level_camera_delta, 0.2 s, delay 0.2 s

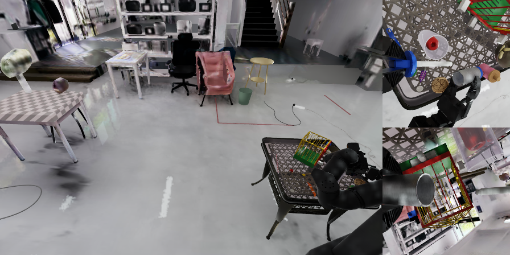R 1130 948 859, -70 2 72, 27 -92 29, 41. L 976 858 704, 50 81 31, 84 -36 -40, 12. Camera 1055, 0 59 81, 100 0 0

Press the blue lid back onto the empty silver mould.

R500500500500500500459 L548505491491489495488
